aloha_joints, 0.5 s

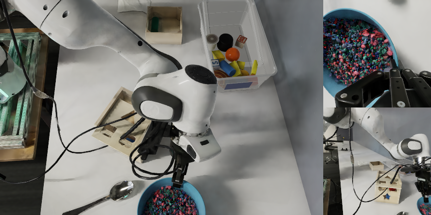R joints -24 38 -9 -86 -25 127 5, 588 -455 69, -13 -43 -89, 30 84 -45, 4. Camera 530 -640 884, 3 46 -89, 100 -7 0
[-0.412, 0.657, -0.160, -1.498, -0.440, 2.223, 0.083, 0.05]

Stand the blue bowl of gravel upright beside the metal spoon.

[-0.422, 0.702, -0.164, -1.468, -0.428, 2.257, 0.095, 0.00]
